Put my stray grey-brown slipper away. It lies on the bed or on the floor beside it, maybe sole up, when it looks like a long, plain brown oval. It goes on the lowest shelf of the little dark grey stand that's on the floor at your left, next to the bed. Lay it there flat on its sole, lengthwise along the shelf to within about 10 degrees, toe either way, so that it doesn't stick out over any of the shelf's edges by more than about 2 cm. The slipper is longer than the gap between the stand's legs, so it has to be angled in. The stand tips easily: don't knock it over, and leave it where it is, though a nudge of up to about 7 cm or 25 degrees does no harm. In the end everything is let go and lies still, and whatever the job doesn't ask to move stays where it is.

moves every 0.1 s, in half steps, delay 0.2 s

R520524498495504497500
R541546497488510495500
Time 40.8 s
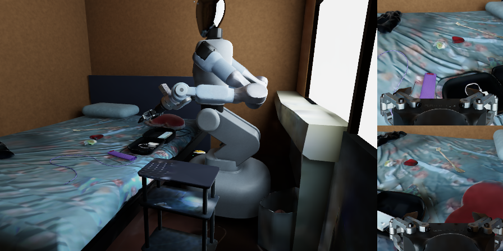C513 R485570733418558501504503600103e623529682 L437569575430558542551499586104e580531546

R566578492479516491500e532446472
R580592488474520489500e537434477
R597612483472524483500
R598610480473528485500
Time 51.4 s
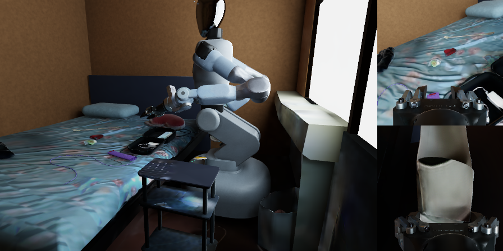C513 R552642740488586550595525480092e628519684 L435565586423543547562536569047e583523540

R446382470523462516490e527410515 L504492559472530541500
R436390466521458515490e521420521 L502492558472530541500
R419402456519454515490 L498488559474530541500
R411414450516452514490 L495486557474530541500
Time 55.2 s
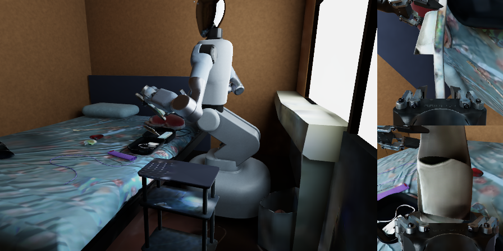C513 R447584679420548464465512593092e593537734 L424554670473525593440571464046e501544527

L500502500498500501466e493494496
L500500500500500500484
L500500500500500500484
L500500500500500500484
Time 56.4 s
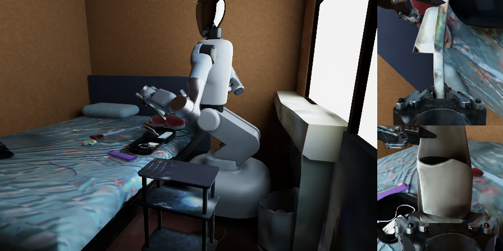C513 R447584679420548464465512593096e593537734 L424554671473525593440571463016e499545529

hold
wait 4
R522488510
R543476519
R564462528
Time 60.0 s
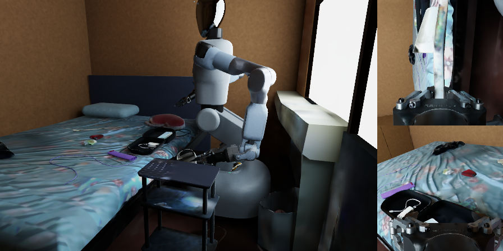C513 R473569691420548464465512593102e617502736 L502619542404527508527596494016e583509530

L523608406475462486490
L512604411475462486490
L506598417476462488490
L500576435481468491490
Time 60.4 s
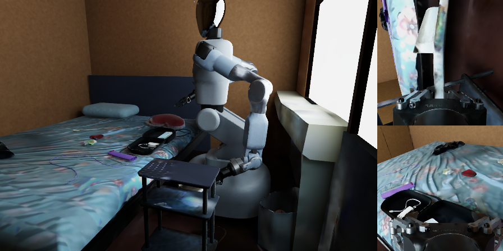C513 R473569691420548464465512593102e617502736 L509640522410536477540591488016e584522541

L498560451485472492490e460558520
L498530471491486496490e471530500
L491512498
L496502499
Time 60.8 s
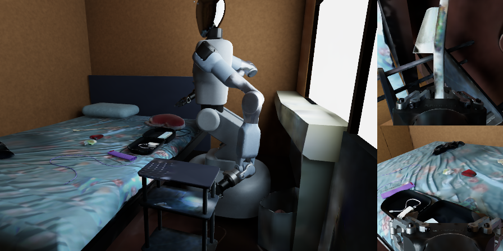C513 R473569691420548464465512593102e617502736 L511654510420538453548587487016e579535549

L494500500
L494500500
L494500500
L496500499
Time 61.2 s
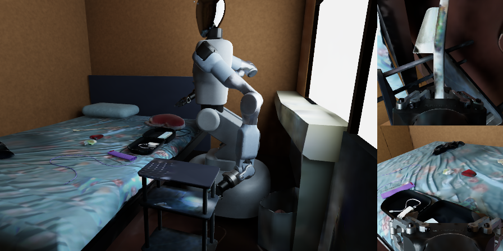C513 R473569691420548464465512593102e617502736 L511655509420538453549586487016e577537549

hold
hold
hold
hold
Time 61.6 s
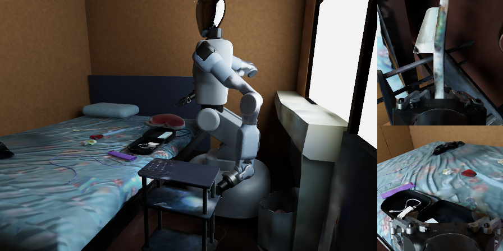C513 R473569691420548464465512593102e617502736 L510655510420537453549586486016e577537548

L493496483498500499490
L487492468494500500490
L482488457492502500490
L481490454491502498490e482498472
L479488448491500498490e481496468
L478488450491500498490
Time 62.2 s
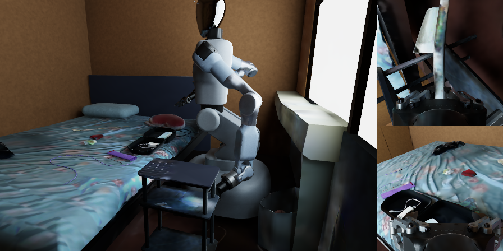C513 R473569691420548464465512593102e617502736 L507654503420536452549585482016e575537546

L484490451493498498490
L484488444494496500490
L494488441494492502490
L504490441494486502490
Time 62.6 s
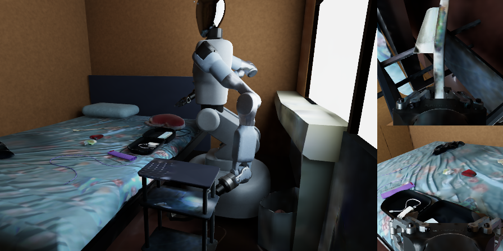C513 R473569691420548464465512593102e617502736 L503651493421534450550584478016e572536541

L513492444492480502490
L514492448491476505490
L510500462492472508490
L506502471491468511490
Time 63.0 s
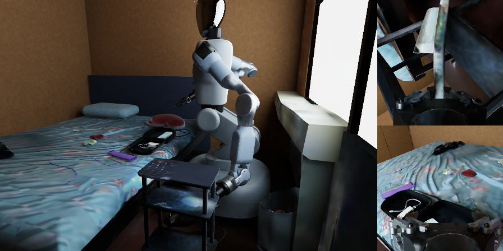C513 R473569691420548464465512593102e617502736 L504649481426530439551583479016e570538541

L497506482493466510490
L490508488494466510490
L487508491496466509490
L487508491498466509490e465534524
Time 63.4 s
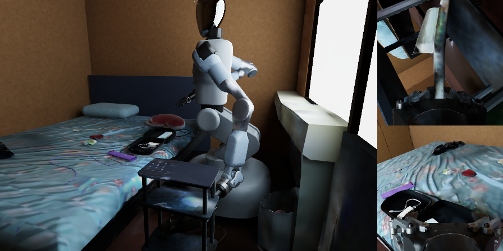C513 R473569691420548464465512593102e617502736 L505649475440521423550585485016e566546549

L488514493507470510490e475520513
L484518501516476512490
L492520500523480514490
L496522501526482518490
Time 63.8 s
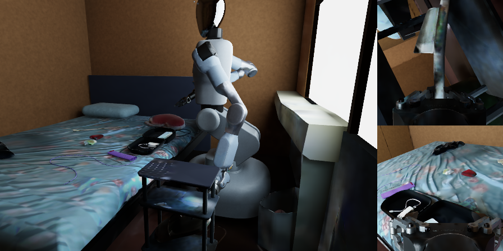C513 R473569691420548464465512593102e617502736 L504652473458520411546589498016e561551553

L503526497524490520490
L507532496522496521490e500494485
L517536493518502520490e489500484
L513536494514506521490
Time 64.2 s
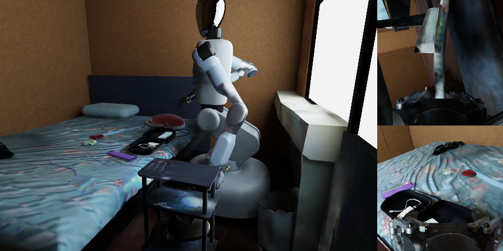C513 R473569691420548464465512593102e617502736 L502658474464531412533592519016e561551553

L518538497511506518490
L513534496511506516490
L512532497510504514490
L511528495508504514490
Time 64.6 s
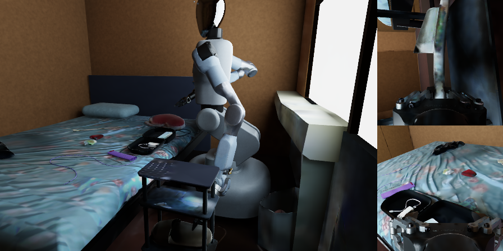C513 R473569691420548464465512593102e617502736 L504665473456534417519594529016e557553552

L508526498505502509490
L507524496502500501490
L502520499
L500516500
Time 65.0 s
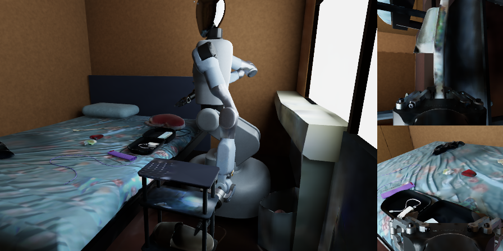C513 R473569691420548464465512593102e617502736 L506670473451535420512594533016e550557554

L500508500
hold
hold
hold
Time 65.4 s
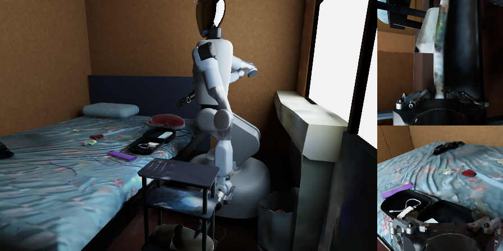C513 R473569691420548464465512593102e617502736 L506673473451535420512593534016e544559556

hold
L500500500500502500530
L500500500500502500530
L502502499500500500524
L499502502500500500507
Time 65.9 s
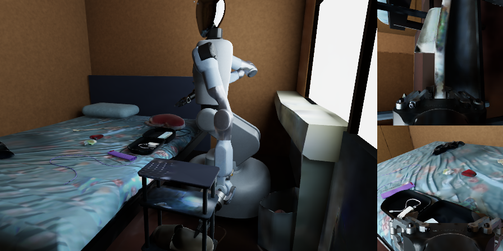C513 R473569691420548464465512593102e617502736 L506673472451535420512593533029e544559555

hold
hold
hold
hold
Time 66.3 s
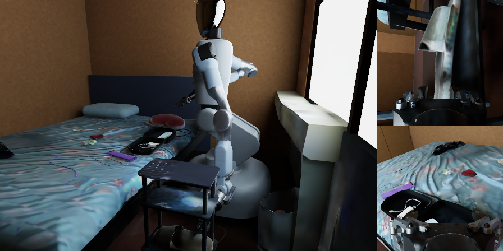C513 R473569691420548464465512593102e617502736 L506673472451535420512594533044e544559556

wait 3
L508500512
L515500523
L525502537
L531500543
L535492550
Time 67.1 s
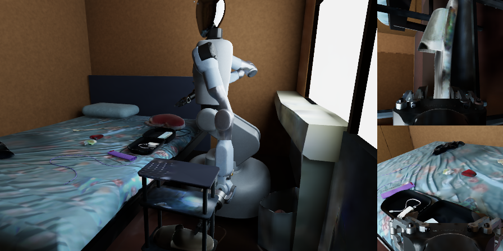C513 R473569691420548464465512593102e617502736 L508673476451535420512594533044e547559557

L536482554
L535470550
L530464548
L524464539e554462485
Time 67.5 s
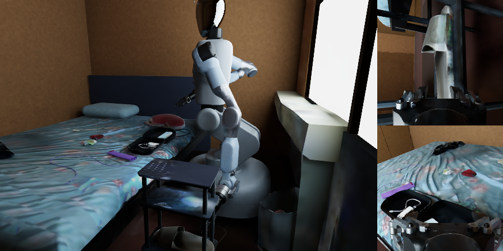C513 R473569691420548464465512593102e617502736 L515670487451535420512594533044e558555559

L520470534e540468478
L506486521
L504496507
hold
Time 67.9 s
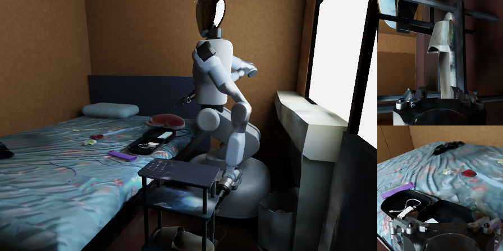C513 R473569691420548464465512593102e617502736 L519665493451535420512594533044e567549558

L503498497
L503498497
hold
hold
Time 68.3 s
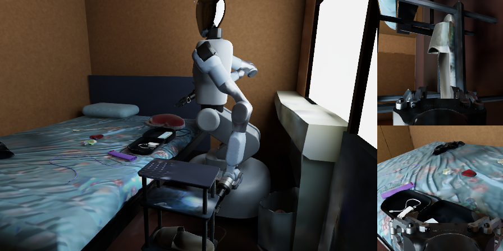C513 R473569691420548464465512593102e617502736 L519664494450535420512593533044e568549558

hold
hold
hold
hold
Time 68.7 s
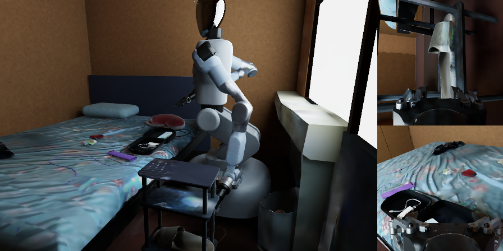C513 R473569691420548464465512593102e617502736 L519664494451535420512594533044e568549558

hold
hold
hold
hold
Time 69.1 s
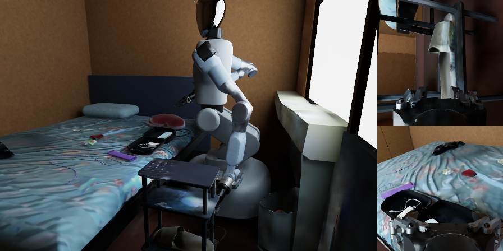C513 R473569691420548464465512593102e617502736 L519664494451535420512594533044e568549557

hold
hold
hold
hold
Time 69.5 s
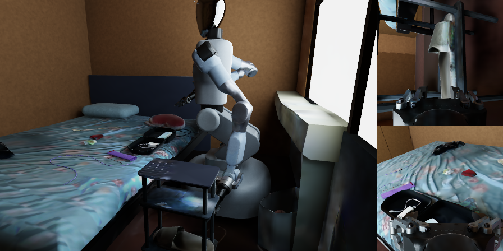C513 R473569691420548464465512593102e617502736 L519664494451535420512594533044e568549557

done
